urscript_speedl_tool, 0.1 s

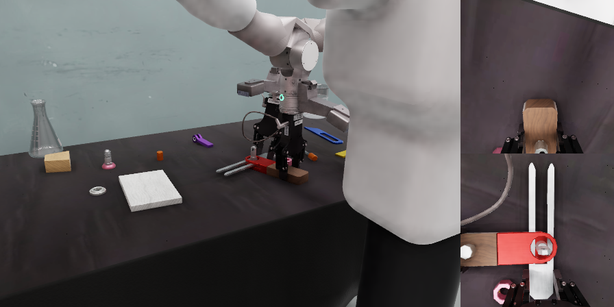R 87 342 960, -23 95 -23, -70 0 71, 34. L 136 351 855, 0 100 1, -69 0 -72, 42. Camera 366, 0 34 94, 100 0 0

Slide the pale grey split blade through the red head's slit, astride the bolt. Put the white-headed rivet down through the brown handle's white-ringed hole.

speedl(in_tool([0.004, -0.001, 0.002, 0.00, 0.00, 0.00]), a=5) # right
rq_move(255) # right
speedl(in_tool([0.000, 0.000, 0.000, 0.00, 0.00, 0.00]), a=5) # left
rq_move(255) # left
